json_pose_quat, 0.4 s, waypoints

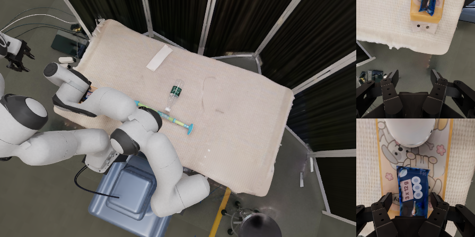R 225 474 104, 1 -1 -100, -99 -14 -1, 70. L 218 699 302, 0 0 -100, -97 -24 0, 60. Camera 126 -178 1204, 18 9 -98, 44 -90 0
{"right": {"position": [0.225, 0.474, 0.104], "rotation": [0.001, -0.756, 0.654, -0.005], "gripper": 0.070}, "left": {"position": [0.218, 0.699, 0.302], "rotation": [0.002, 0.788, -0.616, 0.000], "gripper": 0.060}}

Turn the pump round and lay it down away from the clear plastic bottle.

{"right": {"position": [0.227, 0.472, 0.198], "rotation": [-0.003, -0.760, 0.650, -0.004]}, "left": {"rotation": [0.003, 0.788, -0.616, 0.001]}}
